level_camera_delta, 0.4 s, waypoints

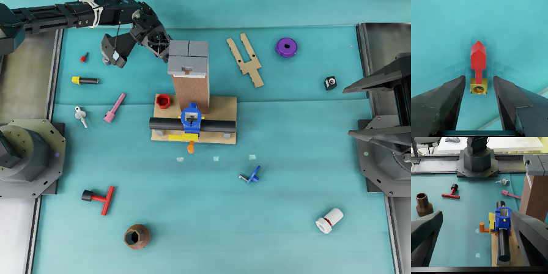R 209 433 157, -98 18 0, 0 1 100, 60. L -132 766 471, 19 97 15, -60 -1 80, 24. Camera 784, -2 96 26, 100 2 0

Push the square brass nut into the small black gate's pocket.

R500500500500500500499 L497512497499501501501
